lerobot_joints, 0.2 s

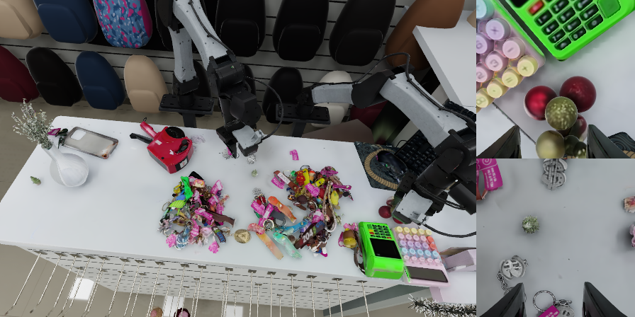R joints 38 94 69 -46 -1 2, 285 -2 99, 25 21 -95, 59 -81 -3, 41. L joints 28 140 138 -84 0 65, 425 463 93, 6 3 -100, -59 -81 -6, 47. Camera 766 3 748, -57 -1 -82, -8 100 4
{"right_j1.pos": 38.2, "right_j2.pos": 94.2, "right_j3.pos": 69.0, "right_j4.pos": -45.8, "right_j5.pos": -0.9, "right_j6.pos": 2.4, "right_grip.pos": 42, "left_j1.pos": 28.5, "left_j2.pos": 139.9, "left_j3.pos": 137.5, "left_j4.pos": -84.0, "left_j5.pos": -0.2, "left_j6.pos": 64.9, "left_grip.pos": 47}

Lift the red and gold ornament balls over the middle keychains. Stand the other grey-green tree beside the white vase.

{"right_j1.pos": 41.9, "right_j2.pos": 99.0, "right_j3.pos": 69.0, "right_j4.pos": -39.8, "right_j5.pos": 2.6, "right_j6.pos": 7.1, "right_grip.pos": 43, "left_j1.pos": 28.6, "left_j2.pos": 138.0, "left_j3.pos": 136.9, "left_j4.pos": -84.2, "left_j5.pos": -0.6, "left_j6.pos": 64.8, "left_grip.pos": 48}
